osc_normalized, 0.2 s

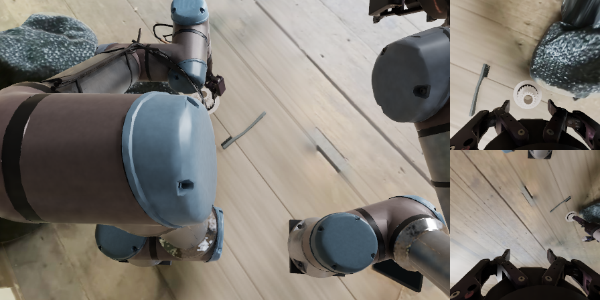R 378 -283 433, 47 -1 -88, -2 100 -2, 87. L 429 107 74, 0 0 -100, 50 87 0, 87. Camera -43 -3 859, 34 4 -94, 6 -100 -2

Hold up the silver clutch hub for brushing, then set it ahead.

[0.000, 0.000, 0.000, 0.000, 0.000, 0.000, -1.00, 0.000, -0.002, -0.001, 0.000, 0.000, 0.000, -0.99]
